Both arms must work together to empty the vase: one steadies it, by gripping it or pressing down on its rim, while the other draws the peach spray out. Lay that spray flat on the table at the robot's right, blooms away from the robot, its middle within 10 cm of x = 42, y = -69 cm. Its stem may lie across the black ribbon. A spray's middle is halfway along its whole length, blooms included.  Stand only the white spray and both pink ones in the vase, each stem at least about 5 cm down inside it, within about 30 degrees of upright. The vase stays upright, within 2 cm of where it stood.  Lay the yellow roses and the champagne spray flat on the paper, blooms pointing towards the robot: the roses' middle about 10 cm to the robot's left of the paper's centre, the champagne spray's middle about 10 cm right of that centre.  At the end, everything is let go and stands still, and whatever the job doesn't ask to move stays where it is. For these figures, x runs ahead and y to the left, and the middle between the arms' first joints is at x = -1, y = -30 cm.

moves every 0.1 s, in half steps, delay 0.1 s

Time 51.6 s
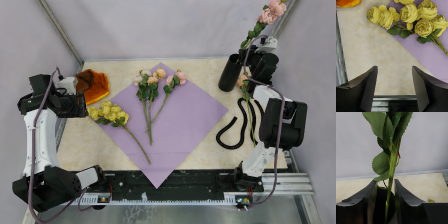C561 R584648419493493600598520508025 L398664345501583556600499500056

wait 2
R502498483
R502496467496500499500
R504492435
R505470406498500499500
R502452399500500498500
R505452406498500499500
R488478429489498499500
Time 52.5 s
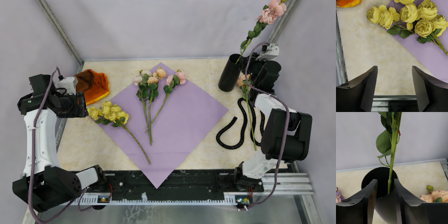C561 R584646405495495600598520506025 L398664345501583556600499500056

R473512441478498501500
R443542454464498505500
R420558462454500507500
R393568469447500509500
R388576474439504511500
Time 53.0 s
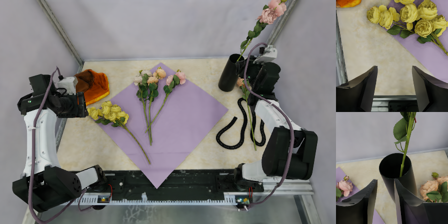C561 R571651398491511599597524506025 L398664345501583556600499500056

R393570475436508510500
R396560479438512509500
R398570478436514508500
R399586474432514507500
R397588468432514507500
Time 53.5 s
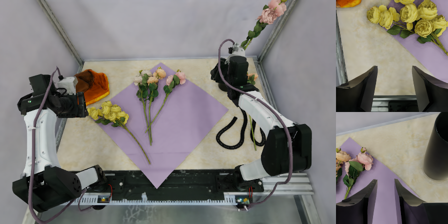C561 R544662396488544589595530498025 L398664345501583556600499500056

R396580464434514506500
R395574460437516503500
R393570461439516503500
R393570459438516501505
R392570457438516501505
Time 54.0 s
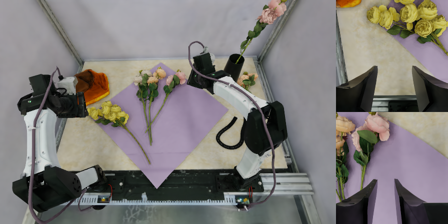C561 R518677393487572569594531485026 L398664345501583556600499500056

R398566455442518498500
R405564451443518496500
R422554451451516494500
R439544453455516495500
R464532455463512493500
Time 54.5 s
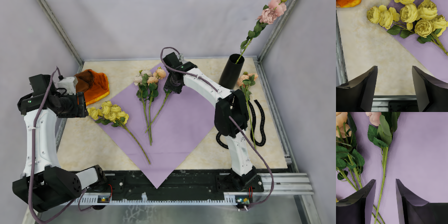C561 R494689390490587548592526472030 L398664345501583556600499500056

R480520462470510495500
R500508465476508496500
R509500469483506496500
R512494474486504495500
R511492479491502496500
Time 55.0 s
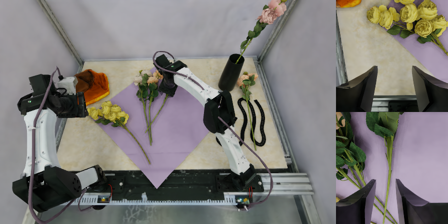C561 R490693387493592539591522465030 L398664345501583556600499500056

R510492481491500496500
R510494481491500496500
R508494484493500498500
R505498488
R504502491
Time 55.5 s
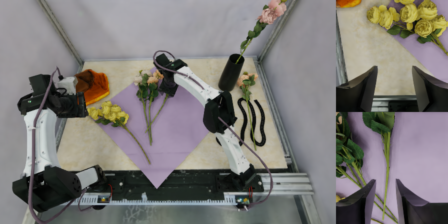C561 R491692386494593537591520464030 L398664345501583556600499500056

R502502493
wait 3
R500510506
R497522511
R493546522
R490570533
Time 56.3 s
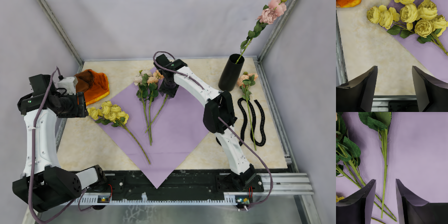C561 R491692385494593536591520464030 L398664345501583556600499500056

R489586538
R493588539
R495568536
R496548534
R499528529
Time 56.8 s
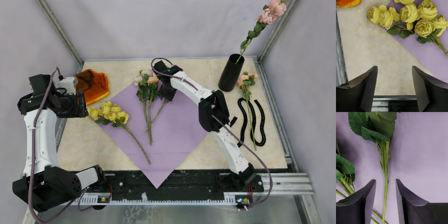C561 R488706388495594534592518464030 L398664345501583556600499500056

R504518526
R505512521
R507512519
R508514517
R508514517
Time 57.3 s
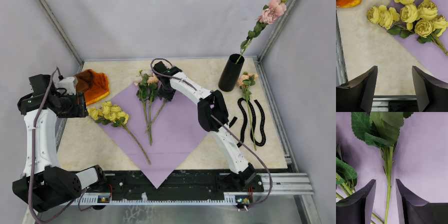C561 R488706389494593535591520464030 L398664345501583556600499500056

R510514514
R506512509
R503510503
R498504499
R498498499
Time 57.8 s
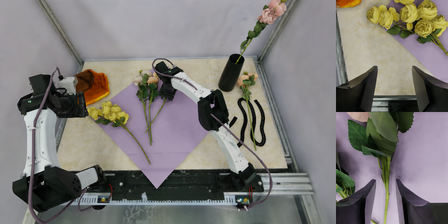C561 R489709391494593536591519464030 L398664345501583556600499500056

R498494499
R498494499
R498496499
R500494498
R500496498
R500496500
R500496500
R502496500
R500498500500502500486
R500502502500502500486
R500502502500502500473
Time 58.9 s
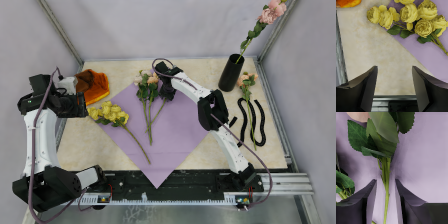C561 R489709391494593536591520465017 L398664345501583556600499500056

R500502502500502500482
R500502502500502500490
R500502502500502500495
R500502502500500500495
R498502500500500500495
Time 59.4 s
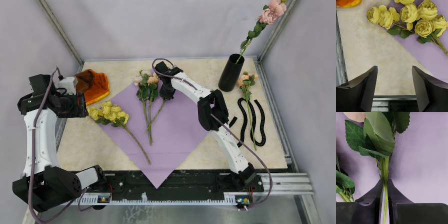C561 R489709391494593536591519464005 L398664345501583556600499500056

R499486496
R500470492
R502440485
R507410478
R509390477
R509380477505500503495
R522366482515498502495
R538358486523494501495
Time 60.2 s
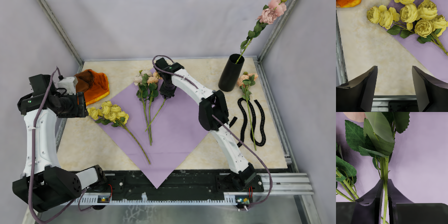C561 R491700389495594534592518464005 L398664345501583556600499500056

R562342501535490500495
R584338516545486497495
R594342530554484495495
R602344547561484495495
R600344553565484494495
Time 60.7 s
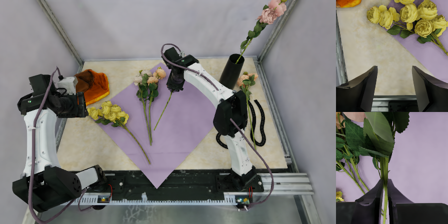C561 R504676387492587549594523474005 L398664345501583556600499500056

R594344553566484494495
R589342550568484493495
R590342548568484491495
R590338546570484491495
R590336546572486490495
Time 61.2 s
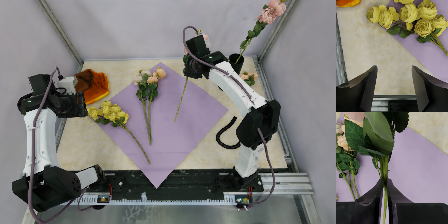C561 R522654394490568573596525490005 L398664345501583556600499500056

R584336541572484490495
R580334538572484490495
R577332535574482490495
R576332533575482487495
R575330527577482487495
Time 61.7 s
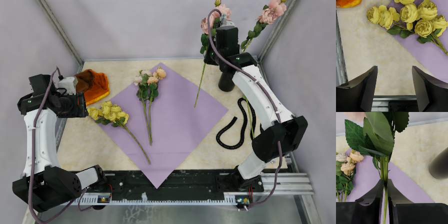C561 R540633400489541591598521502005 L398664345501583556600499500056

R572326523579482487495
R568324518581482484495
R567322512584480483495
R561326505582480482495
R557330498582480482495
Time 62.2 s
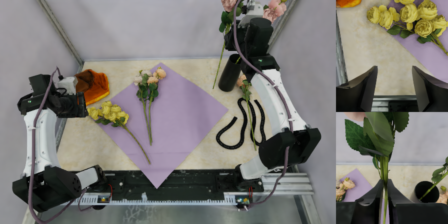C561 R558612406486508599599511513005 L398664345501583556600499500056

R543342491576482481495
R532356486569482481495
R516382482558484484495
R508406484548486484495
R501434485534490489495
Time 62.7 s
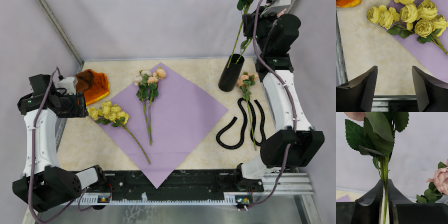C561 R567594407480478595598499521005 L398664345501583556600499500056

R495454489525492492495
R494470493517496494495
R497480495511496495495
R499484496509498496495
R499486496509498496495
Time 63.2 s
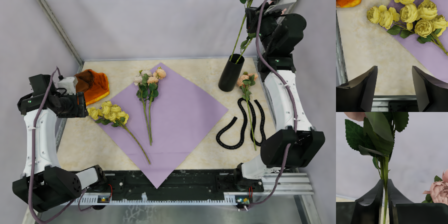C561 R566590406477472593597496523005 L398664345501583556600499500056

R499486496509500496495
R501492498505500497495
hold
hold
hold
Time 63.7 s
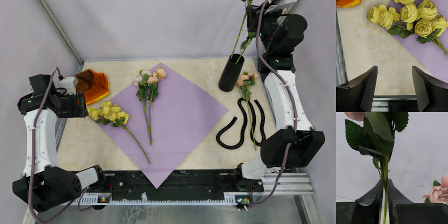C561 R566588406476469592597493523005 L398664345501583556600499500056

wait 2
R509504512
R521506526498502499495
R538510546496504499495
R550504560493504498495
R549498558496504499495
R543498547495504497495
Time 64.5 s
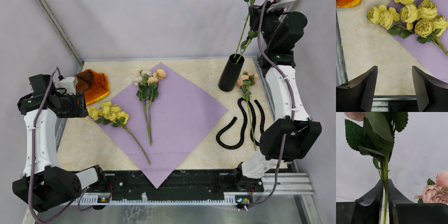C561 R574592415478472594598493521005 L398664345501583556600499500056

R524516531496502499495
R511530520496502499495
R500548508496504499495
R497564505496504499495
R495578503496506499495
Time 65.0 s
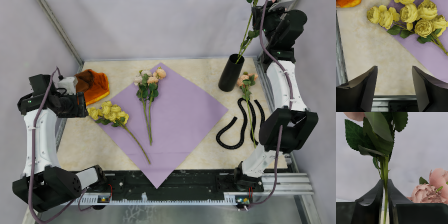C561 R578602420480478595598494519005 L398664345501583556600499500056

R495566497500508498495
R497554495503510497495
R494548493505510495495
R490548492505510495495
R490552494505512495495
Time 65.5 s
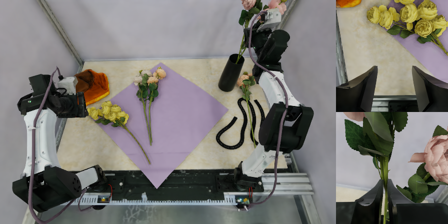C561 R578625422483487598599494516005 L398664345501583556600499500056

R493558498503512495495
R496562501503512495495
R499564504503512495495
R498572509501512496495
R497562511500510498495
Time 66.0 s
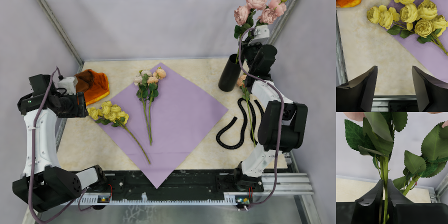C561 R578641421488491599599492511005 L398664345501583556600499500056

R498546509501510498495
R502520508504510499495
R505502505504508499495
R507498504504508499495
R505498503502506500495
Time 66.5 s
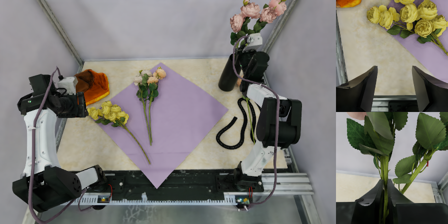C561 R577647422489492599599492510005 L398664345501583556600499500056

R505498503502506500523
R505498503502506500523
R505498503502506500520
hold
R494504501
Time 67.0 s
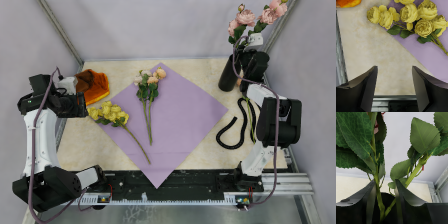C561 R578647422493491599599491506027 L398664345501583556600499500056

R492504500
R494502500
hold
hold
hold
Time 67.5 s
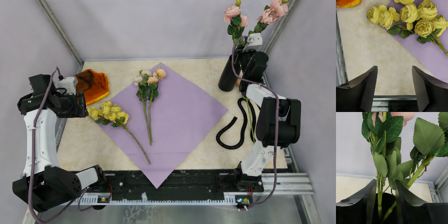C561 R578647422493491599599491506027 L398664345501583556600499500056

hold
hold
R500500484
R502498467496498499500
R504494435494500500500
